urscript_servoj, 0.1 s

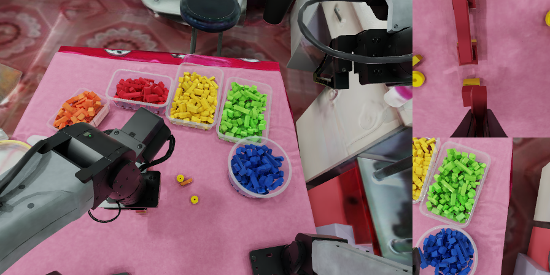R joints -12 77 99 -83 -5 -10, 280 -277 313, 48 -1 -88, -1 -100 0, 98. L joints -38 78 51 -62 0 -30, 172 96 83, 2 -2 -100, -14 -99 2, 9. Camera 66 12 560, 43 -15 -89, -14 -99 9
servoj([-0.2167, 1.3525, 1.7236, -1.4491, -0.0934, -0.1783]) # right
rq_move(0) # right
servoj([-0.6655, 1.3652, 0.8983, -1.0758, 0.0053, -0.5199]) # left
rq_move(232) # left

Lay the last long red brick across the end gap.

servoj([-0.6366, 1.3969, 0.8801, -1.0517, 0.0017, -0.5416]) # left
rq_move(247) # left
